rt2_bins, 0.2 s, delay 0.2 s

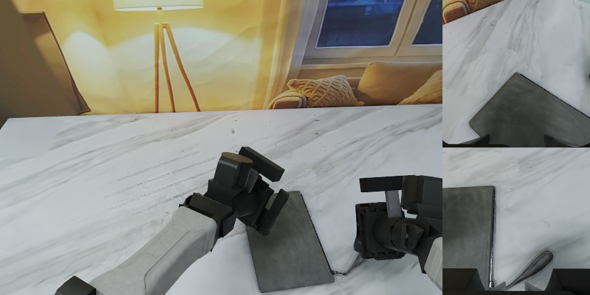R 411 -296 89, 60 9 -79, 8 -100 -5, 26. L 506 -92 88, 55 -60 -58, -72 -69 3, 74. Camera 102 -7 696, 71 0 -70, -2 -100 -2

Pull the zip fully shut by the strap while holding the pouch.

0 128 128 128 128 128 128 167 128 128 128 128 128 128 0
